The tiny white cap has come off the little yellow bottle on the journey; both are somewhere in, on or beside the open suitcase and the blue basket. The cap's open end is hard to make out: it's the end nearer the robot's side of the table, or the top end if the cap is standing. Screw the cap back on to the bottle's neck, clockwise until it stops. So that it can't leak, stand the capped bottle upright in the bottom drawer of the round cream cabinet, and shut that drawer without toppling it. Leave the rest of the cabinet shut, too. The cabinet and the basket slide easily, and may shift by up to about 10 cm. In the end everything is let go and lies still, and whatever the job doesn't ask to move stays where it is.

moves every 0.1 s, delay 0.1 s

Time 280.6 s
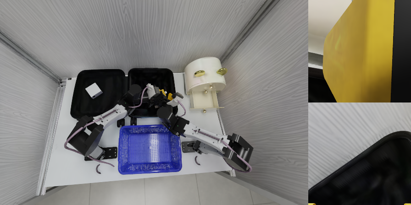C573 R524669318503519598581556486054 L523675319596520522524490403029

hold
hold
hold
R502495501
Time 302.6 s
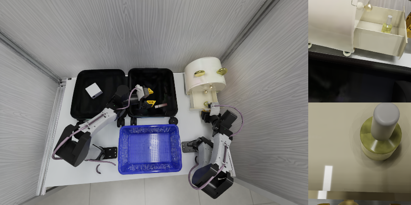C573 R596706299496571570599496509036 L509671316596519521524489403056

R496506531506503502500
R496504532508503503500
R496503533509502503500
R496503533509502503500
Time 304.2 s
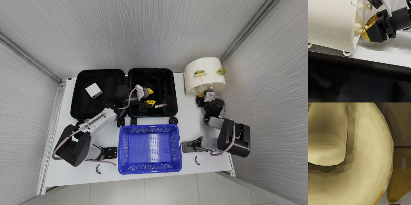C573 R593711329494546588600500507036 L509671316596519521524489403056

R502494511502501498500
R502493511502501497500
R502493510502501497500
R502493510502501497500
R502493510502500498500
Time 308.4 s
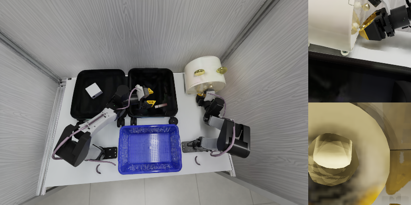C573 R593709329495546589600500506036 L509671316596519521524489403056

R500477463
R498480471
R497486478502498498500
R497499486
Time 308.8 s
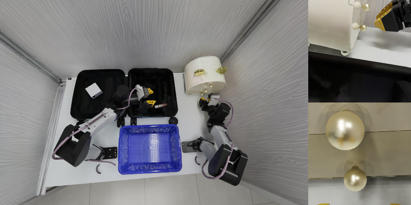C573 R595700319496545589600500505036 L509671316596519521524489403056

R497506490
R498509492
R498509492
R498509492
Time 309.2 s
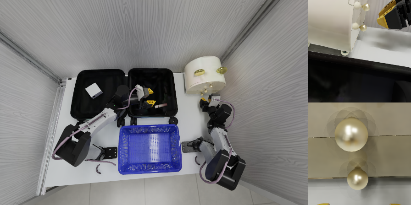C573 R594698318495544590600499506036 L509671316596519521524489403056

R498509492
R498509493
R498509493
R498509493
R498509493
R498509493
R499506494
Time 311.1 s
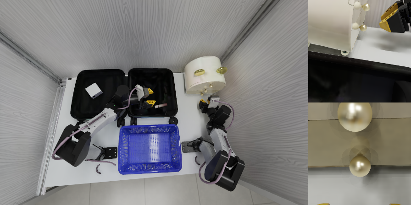C573 R594701316495546589600499506036 L509671316596519521524489403056

hold
hold
hold
hold
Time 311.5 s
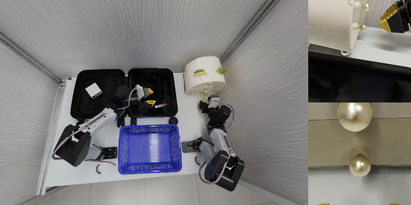C573 R594701316495546589600499506036 L509671316596519521524489403056

done
